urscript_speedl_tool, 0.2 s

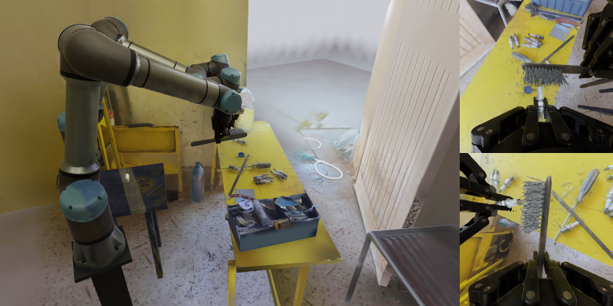R -53 590 1103, -17 97 19, 45 25 -85, 13. L 2 586 1214, 16 94 -30, -88 0 -47, 11. Camera 728, 0 51 86, 100 0 0

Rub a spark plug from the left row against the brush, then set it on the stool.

speedl(in_tool([-0.115, 0.061, -0.008, 0.00, 0.00, 0.00]), a=5) # right
rq_move(255) # right
speedl(in_tool([-0.161, 0.125, -0.054, -0.01, -0.01, 0.07]), a=5) # left
rq_move(254) # left
